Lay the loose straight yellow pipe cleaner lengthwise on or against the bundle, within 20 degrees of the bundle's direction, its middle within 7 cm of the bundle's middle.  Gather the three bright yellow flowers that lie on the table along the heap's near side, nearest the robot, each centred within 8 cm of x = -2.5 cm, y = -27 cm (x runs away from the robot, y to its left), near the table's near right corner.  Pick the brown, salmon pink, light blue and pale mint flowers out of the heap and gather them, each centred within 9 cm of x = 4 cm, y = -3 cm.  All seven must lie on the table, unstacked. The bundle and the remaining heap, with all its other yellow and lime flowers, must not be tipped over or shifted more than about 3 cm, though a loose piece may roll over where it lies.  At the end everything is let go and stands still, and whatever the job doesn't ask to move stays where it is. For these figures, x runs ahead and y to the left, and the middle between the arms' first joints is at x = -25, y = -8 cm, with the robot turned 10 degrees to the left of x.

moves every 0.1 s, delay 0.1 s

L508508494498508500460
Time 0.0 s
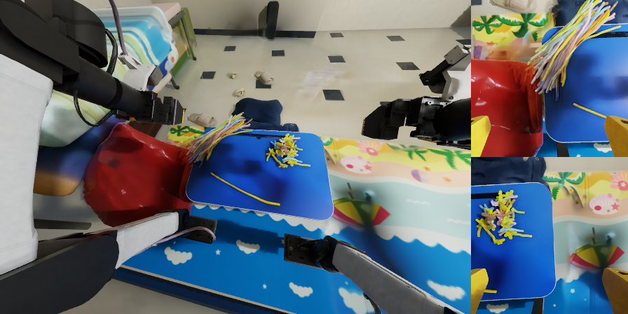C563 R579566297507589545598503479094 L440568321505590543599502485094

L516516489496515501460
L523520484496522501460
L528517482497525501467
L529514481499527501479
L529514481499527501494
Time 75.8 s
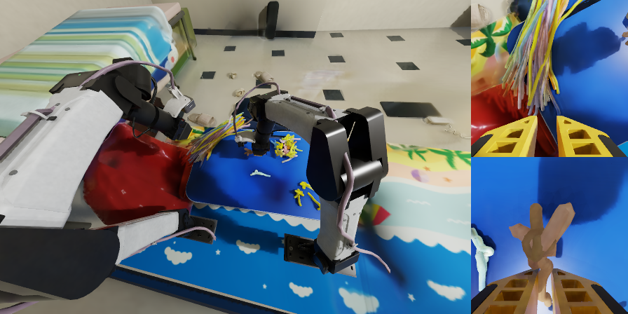C563 R510632324486598486510515598008 L447592327522591535583501444015

R501525499497502498500
R501522499497502498500
R501520499497502498500
R501517500497502498500
R501516499497502498500
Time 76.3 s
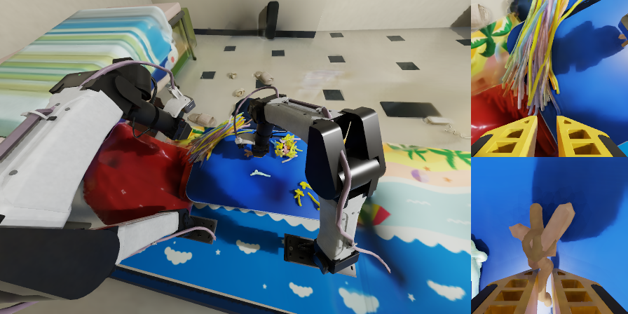C563 R510634324486598486510515598008 L447592327522591535583501444015

R501516499497502498500
R501516499497502498500
R501513499497502499500
R501508500
R501502501
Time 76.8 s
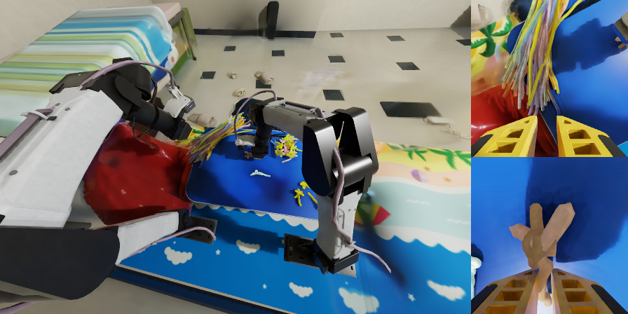C563 R510638324487598483512518598008 L447592327522591535583501444015

hold
hold
hold
R500500501500500500514
R500500501500500500514
R501500501500500500508
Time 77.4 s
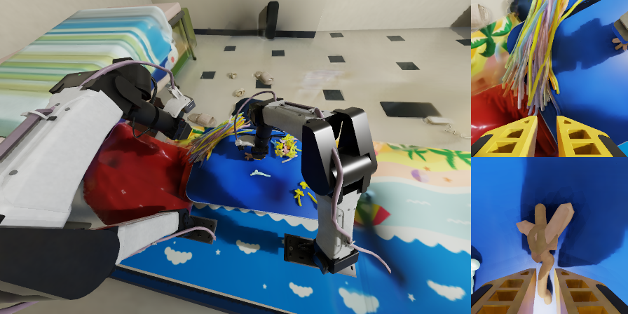C563 R510638324487598483512518598021 L447592327522591535583501444015

hold
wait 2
R501485503501501500500
R501470506502501501500
R500457511505502502500
R498449516507502503500
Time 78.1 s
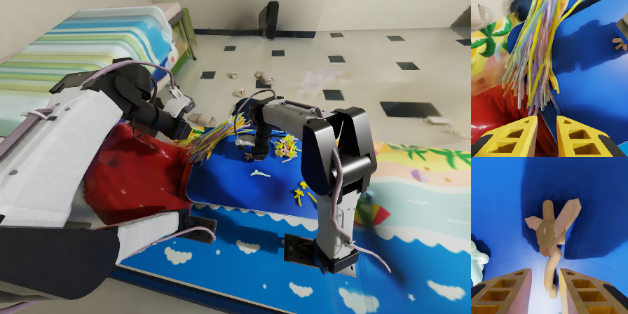C563 R511635323488597481512520597021 L447592327522591535583501444015

R509446512506503503500
R519444510504504504500
R532456508503505504500
R538468510504503505500
R535477507504501504500
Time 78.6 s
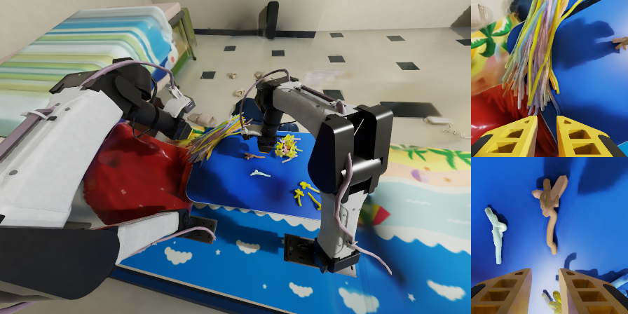C563 R520623325486597479519523595021 L447592327522591535583501444015

R535479506504500504500
R536478505504500504500
R536478504504500504500
R537482505505500504500
R532485506505500503500
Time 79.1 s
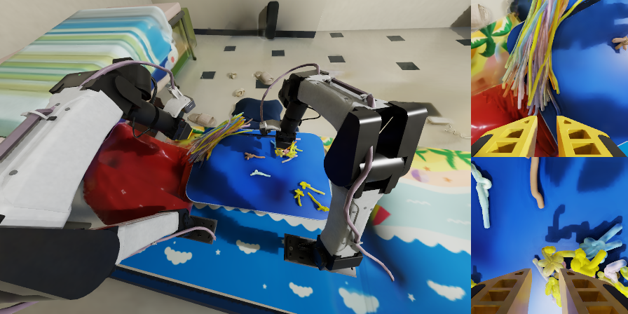C563 R536623327482596478523526594021 L447592327522591535583501444015

R528488505505499503500
R519488503504499503500
R510494502504498502500
R503499501503498502500
R500502499503498502500
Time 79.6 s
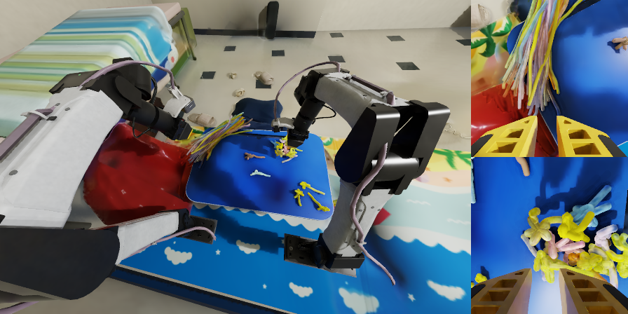C563 R543623328481596480524525594021 L447592327522591535583501444015

R500503498
R501502498
R501501499
R501502498
R501502498
